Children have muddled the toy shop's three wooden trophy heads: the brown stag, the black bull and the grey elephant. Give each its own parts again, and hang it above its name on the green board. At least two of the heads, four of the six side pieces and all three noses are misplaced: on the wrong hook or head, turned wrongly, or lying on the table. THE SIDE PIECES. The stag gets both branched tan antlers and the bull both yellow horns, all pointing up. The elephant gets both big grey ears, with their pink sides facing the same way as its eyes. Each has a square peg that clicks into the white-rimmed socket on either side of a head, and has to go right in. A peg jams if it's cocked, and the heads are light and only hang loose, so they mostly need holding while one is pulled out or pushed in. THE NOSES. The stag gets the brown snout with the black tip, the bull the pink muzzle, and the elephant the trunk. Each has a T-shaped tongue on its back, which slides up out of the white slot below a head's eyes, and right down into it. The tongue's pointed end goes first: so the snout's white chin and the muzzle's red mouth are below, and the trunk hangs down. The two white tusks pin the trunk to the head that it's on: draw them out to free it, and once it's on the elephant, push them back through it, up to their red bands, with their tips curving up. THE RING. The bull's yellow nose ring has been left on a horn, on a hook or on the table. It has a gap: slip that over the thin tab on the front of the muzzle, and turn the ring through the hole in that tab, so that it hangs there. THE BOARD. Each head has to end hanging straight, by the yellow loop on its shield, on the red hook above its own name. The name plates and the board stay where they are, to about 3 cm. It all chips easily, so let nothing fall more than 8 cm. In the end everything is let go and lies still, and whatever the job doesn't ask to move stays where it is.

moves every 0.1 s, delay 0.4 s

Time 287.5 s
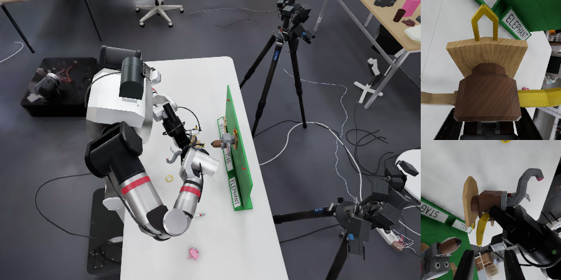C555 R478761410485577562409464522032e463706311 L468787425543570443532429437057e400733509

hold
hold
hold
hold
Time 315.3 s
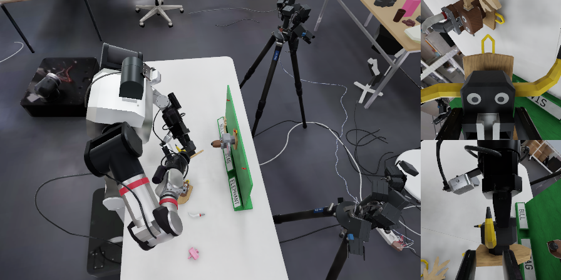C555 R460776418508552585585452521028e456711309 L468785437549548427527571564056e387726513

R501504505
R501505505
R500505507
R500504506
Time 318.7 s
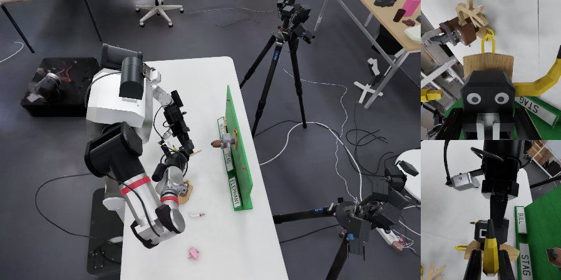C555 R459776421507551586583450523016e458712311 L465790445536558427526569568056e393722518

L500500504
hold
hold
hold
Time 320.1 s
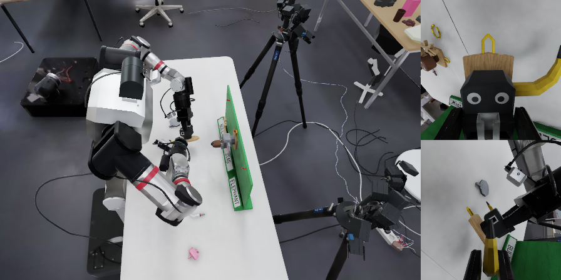C555 R456785443494551586534420550016e473719335 L465795472513581443523553582056e406710530

R501502501
hold
hold
hold
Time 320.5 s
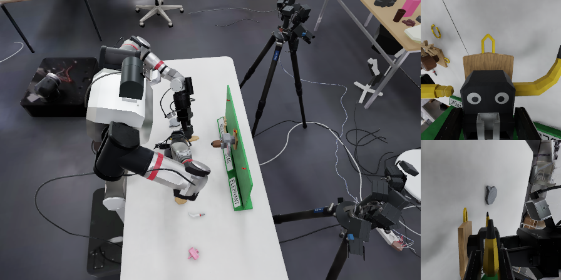C555 R454790455488556582487417554016e481717354 L465795472513581443523553582056e406710530

R501502502
R500503503498500500490
R500503504
R501503505499501499490
R501502502
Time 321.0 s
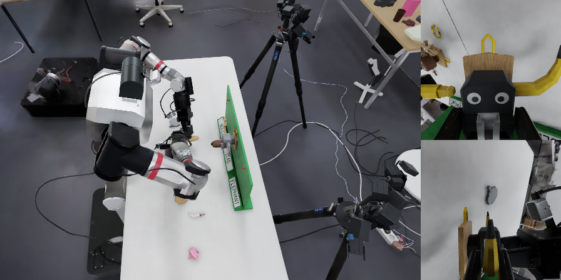C555 R454791455488556582486417554016e481717355 L465795472513581443523553582056e406710530

Re498503498
R501502502e497505498
R501504505
R501503504
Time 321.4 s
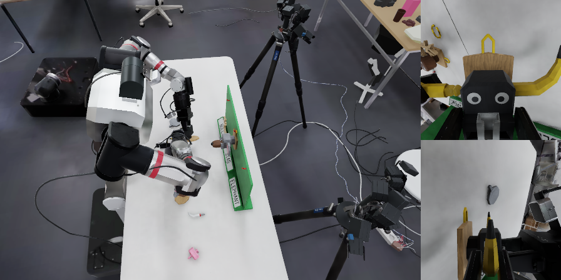C555 R454792457489557581486418556016e481716358 L465795472513581443523553582056e406710530

R501502504
R501503505
R501503505
R500502504
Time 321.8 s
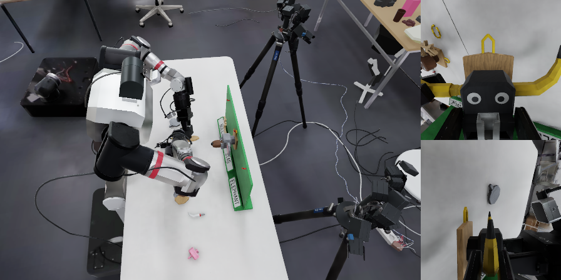C555 R455793458489558581486418556016e480718358 L465795472513581443523553582056e406710530

R501502504
R501503504e495506499
R501502503e495506498
R501502503
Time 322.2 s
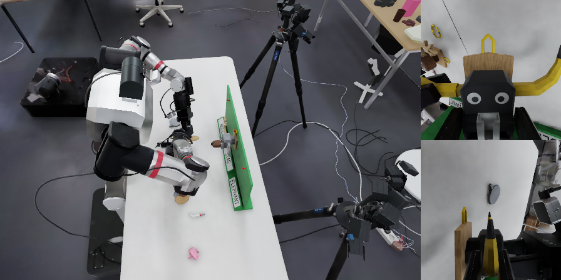C555 R455794459489558581486418556016e480719360 L465795472513581443523553582056e406710530

R501502503
R501502503
R501502502
R501502503
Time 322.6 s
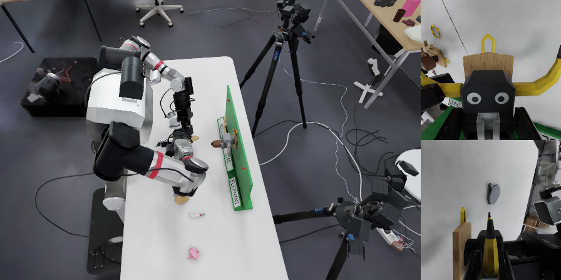C555 R455794461489558581486418556016e479720360 L465795472513581444523553582056e406710530

R501502502
R501502502 L500499498
R502502503 L500499497
R502502503 L500498497
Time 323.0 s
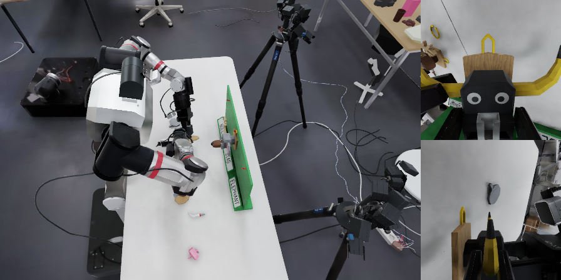C555 R456795462488558581486418556016e478721361 L465796472513582444523552582056e406710530

R503502503 L500498496
R503502503 L500498495
R503502503 L501497495
R503502502 L501497494
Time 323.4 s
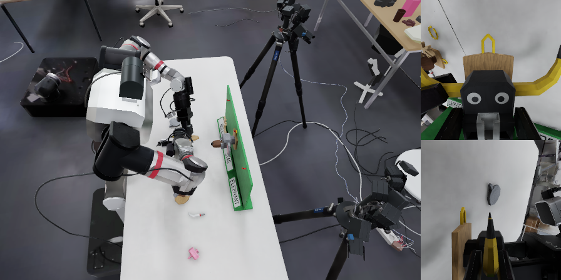C555 R455796462488558581486418556016e478721361 L465796473513582445523552582056e406710530

R500500500500500500490 L501496493
L501496493
L501496493
L501496493
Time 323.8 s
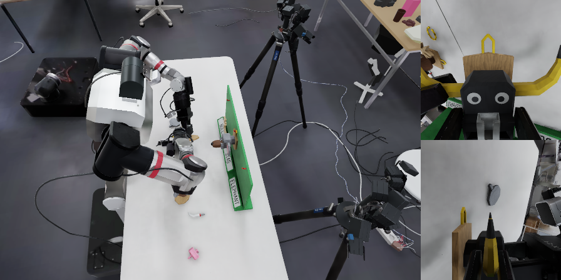C555 R455796463488557581486418556016e478721362 L465796474513583445523551583056e406710530

R501499498 L501496493
R500497496 L501496493
R500497495 L501497494
R501497495 L501498496
R501498497500500500514 L501499498
R500499499500500500514
R500499500500500500511
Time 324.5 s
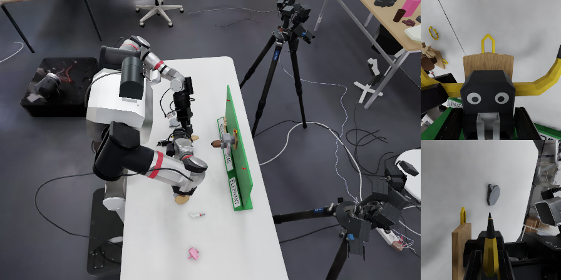C555 R455795462488557581486418556016e478721361 L465796473513582444523552582056e406710530

hold
hold
hold
hold
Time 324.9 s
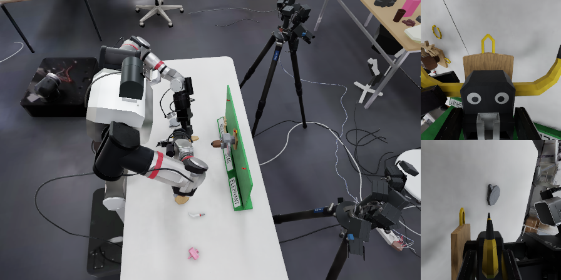C555 R455795461488557581486418556027e478720360 L465795472513581443523553581056e406710530

R502493490
R503486480
R504484476
R503483476
R502491486
R500498497
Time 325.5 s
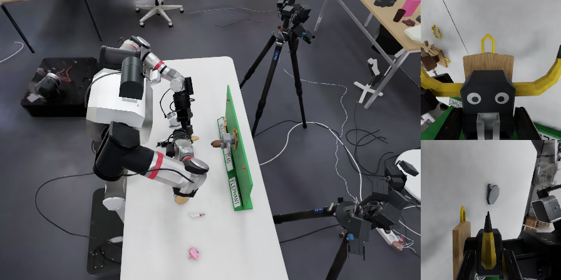C555 R456792458488557581486418556028e480719357 L465795472513581443523553582056e406710530

hold
hold
L500500500503518488490
L500500500506536476490
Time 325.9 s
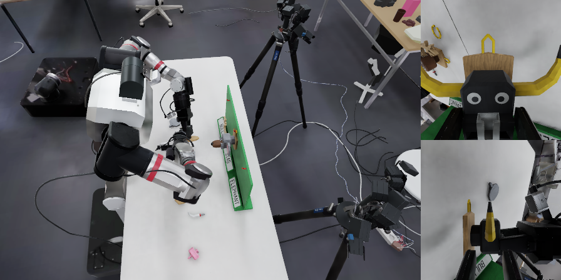C555 R457788451488557581486418556028e482714350 L465795472513581443523553582056e406710530

L500500500506539473490
L500499499506539473490
L500500500507539473490
L500500500506540472490
L499500499506540473490
